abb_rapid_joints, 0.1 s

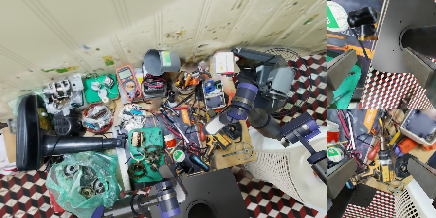R joints 150 -79 -115 -81 39 130 28, 466 -163 219, 0 0 -100, 34 -94 0, 73. L joints 50 90 -36 -103 -52 112 -16, 257 67 140, -21 -17 -96, -94 -24 25, 66. Camera 461 77 1141, 14 -5 -99, -31 -95 0
T_ROB_R: MoveAbsJ [150.4,-79.1,-115.1,-81.1,39.0,130.0,27.7], vmax, fine, tool0;
T_ROB_R: g_MoveTo 72.8;
T_ROB_L: MoveAbsJ [50.5,90.1,-36.5,-103.1,-51.7,111.7,-15.8], vmax, fine, tool0;
T_ROB_L: g_MoveTo 66.1;

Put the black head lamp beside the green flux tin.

Stop;
